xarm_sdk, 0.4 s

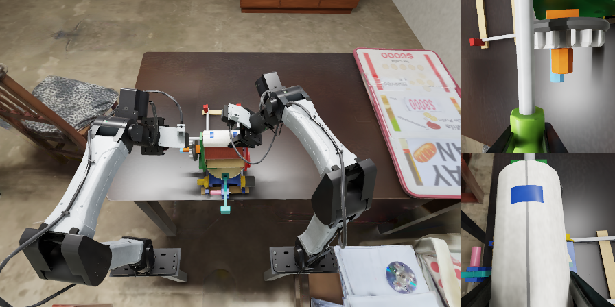R 321 -22 233, 2 70 -71, 100 1 3, 50. L 320 173 231, 48 -27 -84, -87 1 -50, 20. Camera -98 -2 843, 51 -2 -86, -2 -100 2
right.set_servo_cartesian([321.0, -22.2, 232.8, 177.3, -44.7, 92.5])
right.set_gripper_position(430)
left.set_servo_cartesian([320.3, 172.7, 230.8, -149.1, -12.9, -98.6])
left.set_gripper_position(169)

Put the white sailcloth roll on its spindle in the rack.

right.set_servo_cartesian([321.1, -22.4, 232.7, 177.2, -44.6, 92.6])
right.set_gripper_position(67)
left.set_servo_cartesian([321.9, 155.7, 229.9, -149.1, -13.8, -97.7])
left.set_gripper_position(0)
